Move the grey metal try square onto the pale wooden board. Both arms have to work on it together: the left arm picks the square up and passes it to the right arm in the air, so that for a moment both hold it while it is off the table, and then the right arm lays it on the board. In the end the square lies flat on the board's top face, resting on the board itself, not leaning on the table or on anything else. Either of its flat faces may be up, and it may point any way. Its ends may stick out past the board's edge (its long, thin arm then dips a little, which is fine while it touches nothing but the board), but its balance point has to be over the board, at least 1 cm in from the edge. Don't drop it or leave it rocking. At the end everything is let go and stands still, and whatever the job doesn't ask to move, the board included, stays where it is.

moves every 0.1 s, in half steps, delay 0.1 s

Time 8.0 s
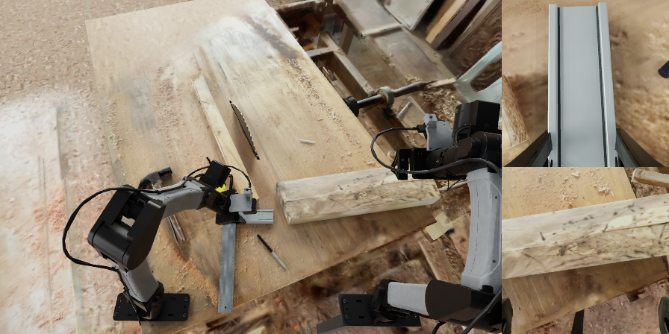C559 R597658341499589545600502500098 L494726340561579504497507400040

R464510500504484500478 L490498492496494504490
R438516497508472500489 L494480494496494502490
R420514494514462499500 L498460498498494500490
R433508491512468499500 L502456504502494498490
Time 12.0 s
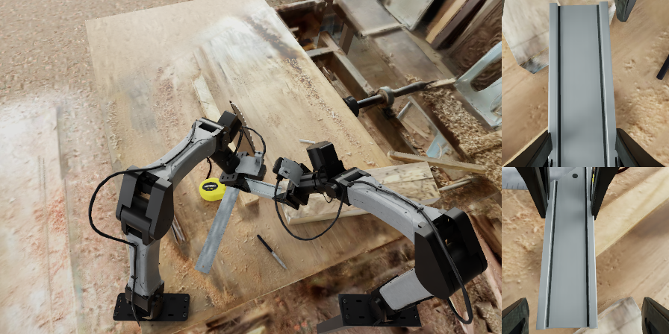C559 R519701349432569526531495595076 L500702355556582484469503405040

R490508494 L502486506502498496490
R492508492 L502486506
R492508492 L502486506502498496490
R492506494 L500486508504496494490
R492506494 L500486508504496494490
R492506494 L500486506
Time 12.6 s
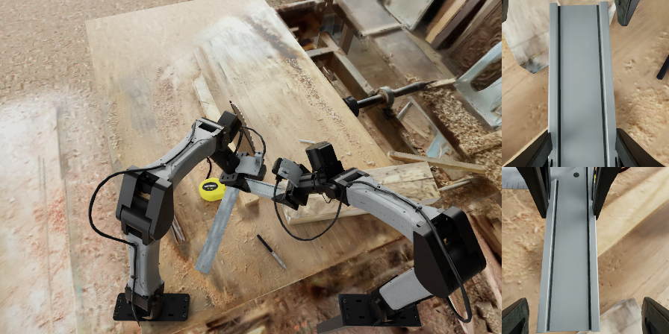C559 R518701348432569526531495595076 L500702355556582485469503405040

R492506494 L502486504
R492506494 L502486504
R492506494 L502488502
R492504494 L500488502
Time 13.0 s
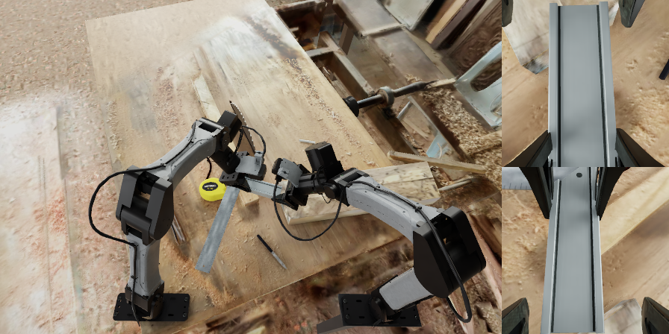C559 R518701348432569526531495595076 L500702355556582485469504405040

R496504496 L500488500
L500488500
L500488500
L500488500
L500488500
L500488500
L500488500
L500488498
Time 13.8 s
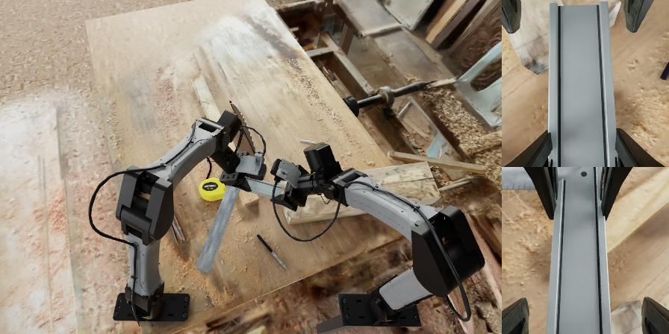C559 R518702348432569525531496595076 L500702356556581486469505405040

L500488498
L500488498
L498488498
L498488500
L498488500
L498488498
R498508500 L498488500
R498518500 L498488500
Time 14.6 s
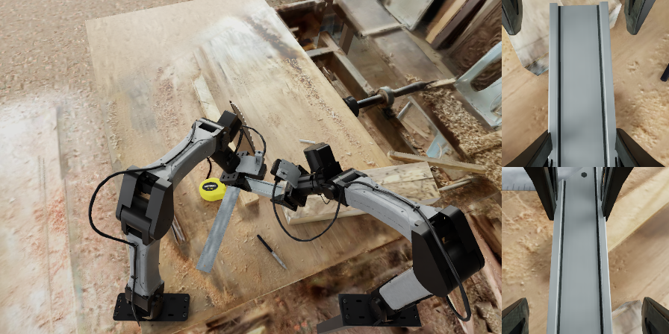C559 R517702348432569525531496595076 L501702356557581485469505405040

R500522498 L498488500
R500520496 L498488498
R500508498498500500460 L498488500
R500502500498500500460 L498490500
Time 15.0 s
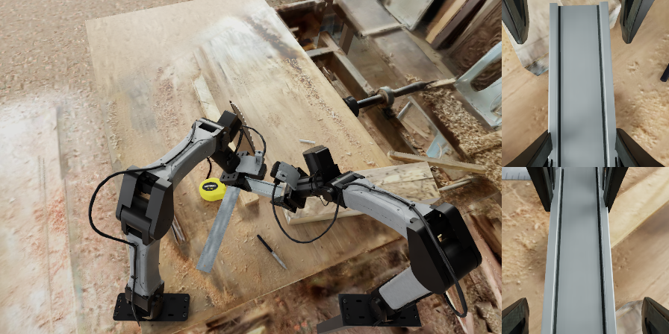C559 R517705348432569525531496595065 L501702356557581485469505405040

R500498500500500500460 L498490500
R500498502500500500460 L498490496
R500498502500500500460 L498490496
R500498502500500500460 L498490496
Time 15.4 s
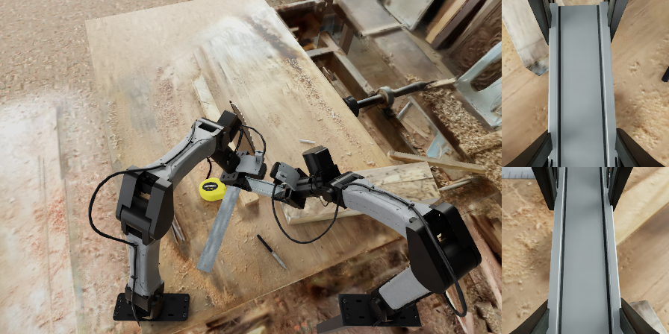C559 R517706348432569524531497595040 L501702356557581486469505405040

L498490498
L498490498
R500492502502502502490 L498490498500500500530
R500486502 L498490498500500500530
R500478502502500506490 L490478500500500500526
R496462504504500510490 L480474507
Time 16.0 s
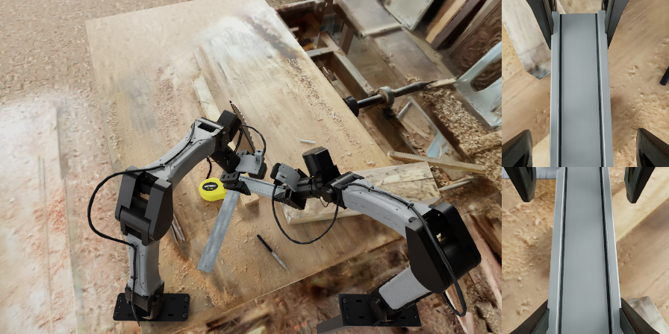C559 R518707347433570524531497595040 L501700355558580485469505405068

R508460504505504512490 L461456518
R522458503505510512490 L449442524508500502500
R520456499507508512490 L457452526510502502500
R542444506511518514490 L457458524510504502500
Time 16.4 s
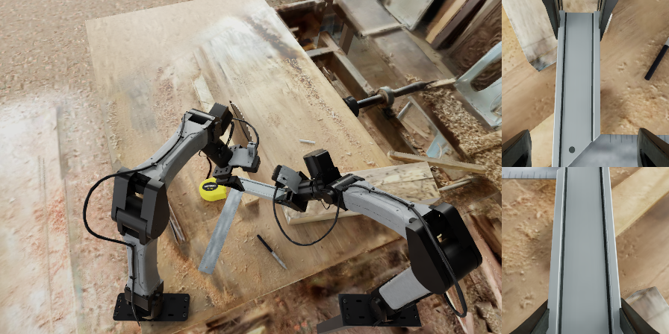C559 R520709346434572523533500594040 L495693356559579484472502404069

R562440507513526513490 L453460520508506504500
R559442509513524511490 L459472520508506504500
R561444511513526511490 L469486522508506504500
R568448509513528511490 L477498515504506506500
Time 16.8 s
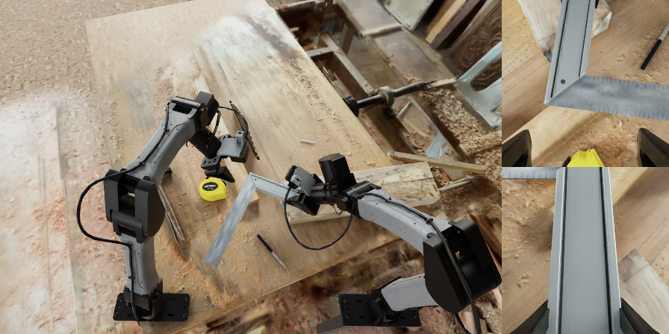C559 R529706345436571531543499590040 L489685358560579486472504404069

R582452504511534512490 L477502513504506506500
R586450506512536509490 L481510515502504506500
R584454504512536509490 L486516511500504506500
R584458504512534507490 L490518508500504506500
